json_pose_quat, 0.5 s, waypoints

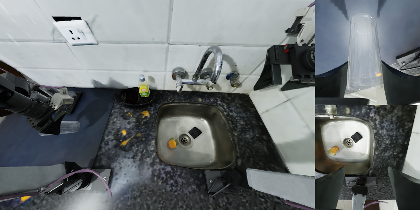R 274 -355 297, 43 0 -90, 0 -100 0, 87. L 190 461 103, 0 -9 -100, -53 -84 7, 61. Camera 53 2 543, 51 1 -86, 1 -100 0
{"right": {"position": [0.274, -0.355, 0.297], "rotation": [0.002, 0.975, -0.001, 0.222], "gripper": 0.087}, "left": {"position": [0.190, 0.461, 0.103], "rotation": [0.042, 0.960, -0.276, 0.010], "gripper": 0.061}}

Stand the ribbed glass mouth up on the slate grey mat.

{"left": {"position": [0.195, 0.474, 0.120], "rotation": [-0.058, 0.918, -0.356, -0.168], "gripper": 0.021}}
